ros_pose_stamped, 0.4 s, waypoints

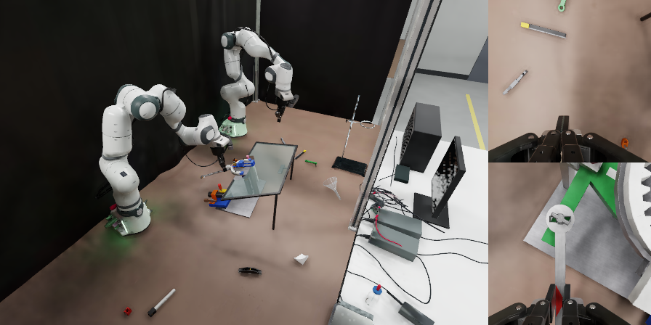R 221 -17 110, 27 5 -96, 61 -78 13, 12. L 381 401 281, -5 1 -100, 4 -100 -2, 1. Camera 954 -1103 1122, -39 70 -60, 88 48 0
right_pose: {position: {x: 0.2213, y: -0.0173, z: 0.1098}, orientation: {x: 0.935, y: 0.328, z: 0.135, w: 0.021}}
right_gripper: {position: 0.0117}
left_pose: {position: {x: 0.3805, y: 0.4010, z: 0.2814}, orientation: {x: -0.999, y: -0.020, z: 0.025, w: 0.007}}
left_gripper: {position: 0.0007}

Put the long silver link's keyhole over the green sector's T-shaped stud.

right_pose: {position: {x: 0.2224, y: -0.0186, z: 0.1098}, orientation: {x: 0.927, y: 0.348, z: 0.137, w: 0.023}}
right_gripper: {position: 0.0000}
left_pose: {position: {x: 0.3806, y: 0.4010, z: 0.2814}, orientation: {x: -0.999, y: -0.020, z: 0.026, w: 0.007}}
left_gripper: {position: 0.0005}
